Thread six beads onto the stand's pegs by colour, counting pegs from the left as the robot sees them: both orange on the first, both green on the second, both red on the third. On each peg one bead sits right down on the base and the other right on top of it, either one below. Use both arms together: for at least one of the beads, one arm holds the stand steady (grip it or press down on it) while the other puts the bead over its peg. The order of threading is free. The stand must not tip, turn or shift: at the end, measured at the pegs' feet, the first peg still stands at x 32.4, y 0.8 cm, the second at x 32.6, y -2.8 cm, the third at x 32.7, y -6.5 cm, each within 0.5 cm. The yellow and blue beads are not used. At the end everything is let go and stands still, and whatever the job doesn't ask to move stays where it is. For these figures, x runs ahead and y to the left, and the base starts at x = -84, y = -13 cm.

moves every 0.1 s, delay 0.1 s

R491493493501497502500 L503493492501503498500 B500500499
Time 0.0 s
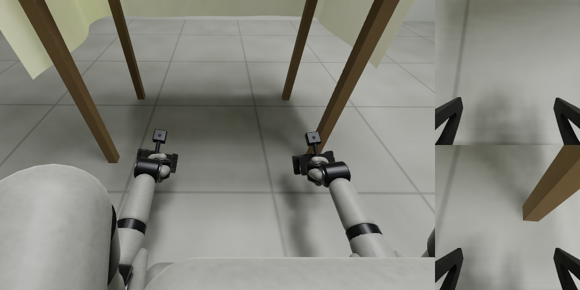C546 R587655384512565575598480501089e577604264 L446656385487567574598520498089e456603266

R483487487502493503500 L506488483501506497500
R472481477502489505500 L509484471502509495500
R464479468501486507500 L511483461501511493500
R460476465501484508500 L510480456501512493500
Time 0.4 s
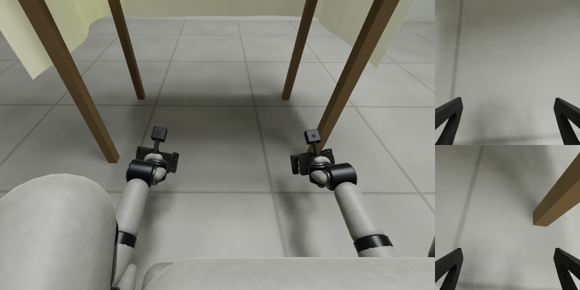C546 R577645377498561579598487514089e580605256 L452645376502563578598513487089e451604256

R460476465501484507500 L510476457501513493500
R462476466500484507500 L512478458500513493500
R462476468500484507500 L511480460500513493500
R473481475500488505500 L509486468500510495500
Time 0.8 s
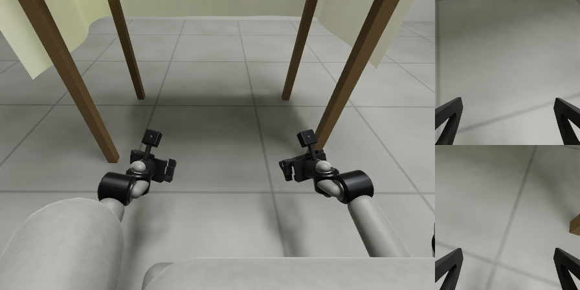C546 R560633365473558577593496535089e585605245 L457632361524558578595504468089e444604240

R479488481499492504500 L506492476499507496500
R491496490499496502500 L503498487499503497500
R497499496 L497502495
R500501498 L498504498
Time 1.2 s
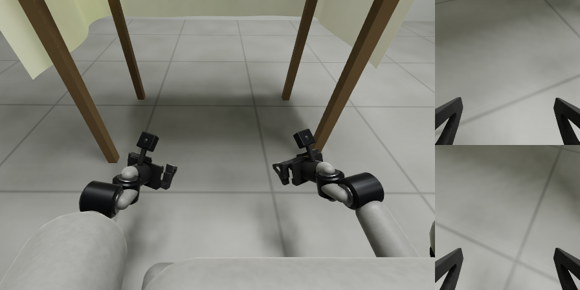C546 R556630360466557575591499542089e587604241 L459630356530557576593501463089e442603234

R499501498 L498503498
R499501499 L498503499
L498503498
L498503498
L498503498
L498504498
L498504498
L498504498
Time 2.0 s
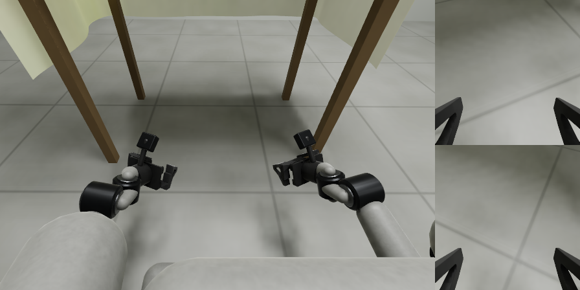C546 R555630360466558574591500542089e588603241 L459630356530557576593500463089e442602234

L498503499
L498503499
R499493500e500493499 L498496499e500493499
R499486499e500486499 L498489499e500486499
R499480500e500481499 L498483499e500480499
R500478500e500479500 L498481499e500478499
R500478500e500478500 L498480499e500478499
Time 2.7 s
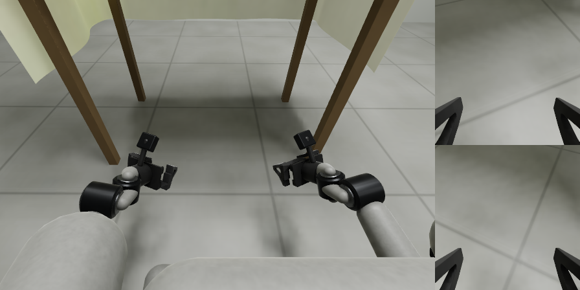C545 R558624361467558575591500540089e588598242 L462623359532557576592500461089e442597237

R500477500e500478500 L499480499e500478499
R500477500e500478500 L499480499e500478499
R500478500e500478500 L498480499e500478499
R499477500e500478500 L498481499e500478499
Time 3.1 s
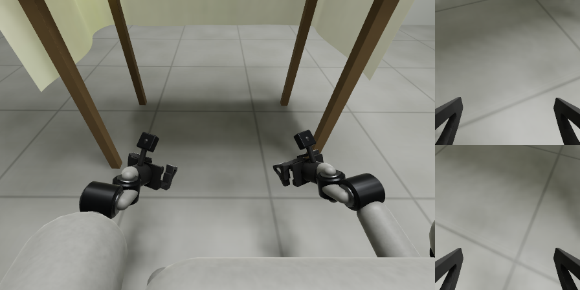C546 R554626358466558574591500542089e586599240 L458625355530557576593500463089e440598232

R499477500e500478500 L498481499e500478499
R499478500e500478500 L498480499e500478499
R499478500e500478500 L499480499e500478499
R500477500e500478500 L499480499e500478499
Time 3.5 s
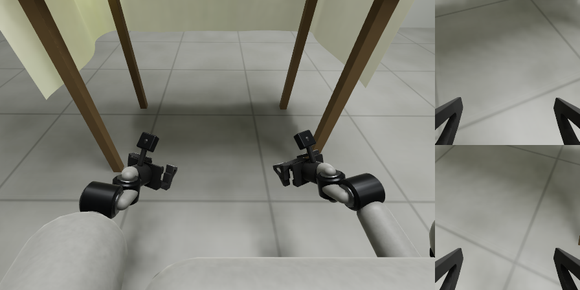C545 R555627359466558574591500542089e587601240 L459627355531557576593500462089e441600233

R500477500e500478500 L499480499e500478499
R499477500e500478500 L498480499e500478499
R499477500e500478500 L498480499e500478499
R500477500e500478500 L498480499e500478499
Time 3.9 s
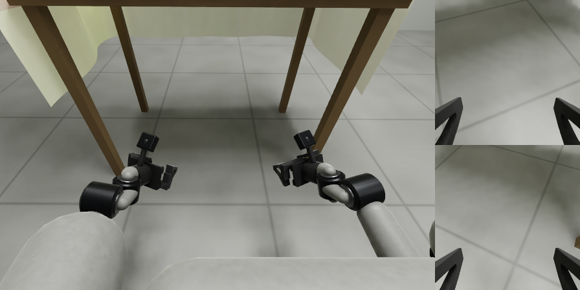C546 R556628358466558574591500542089e588602240 L460627355530557576593500463089e442601232

R500477500e500478500 L498480499e500478499
R499477500e499478500 L498480499e500478499
R500477501e499478500 L498480499e500478499
R500477500e499478500 L499479499e500478500
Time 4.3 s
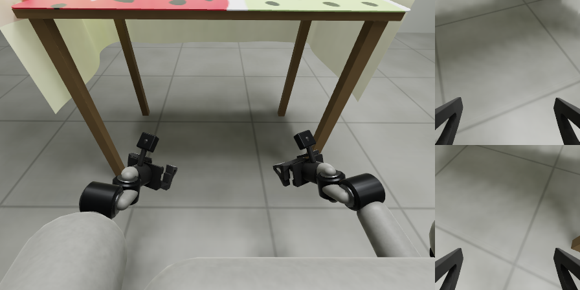C545 R553627363465558574591500542089e586601244 L457626359530557576593500463089e440599237

R499478500e499478500 L499479500e500478500
R500477501e499479500 L499479500e500478500
R500477501e500478500 L499478500e500478500
R500477501e500478500 L499478500e500478500
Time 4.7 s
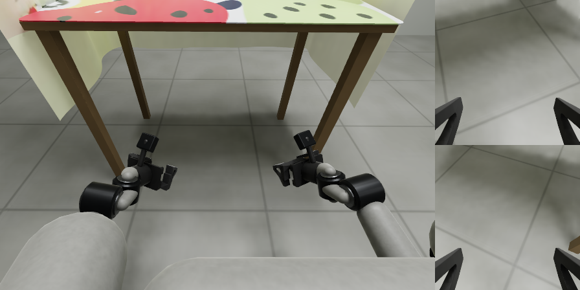C546 R554630360466558574591500542089e585603241 L458629357531557576592500462089e439602235

R500477501e499478500 L499478500e500478500
R500477500e499479500 L499478500e500478500
R500477500e499479500 L499479500e500478500
R500477501e500479500 L500479500e500478500
